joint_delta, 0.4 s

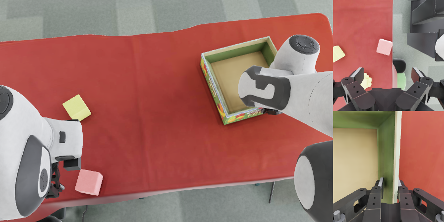R joints 4 19 -14 -131 9 146 19, 511 -335 55, -5 1 -100, -98 -17 5, 20. L joints 0 -40 -1 -152 1 111 45, 328 249 299, -3 2 -100, -100 2 3, 85. Camera 149 30 1001, 38 -5 -93, -13 -99 0

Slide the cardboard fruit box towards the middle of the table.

R585427490384476557683480
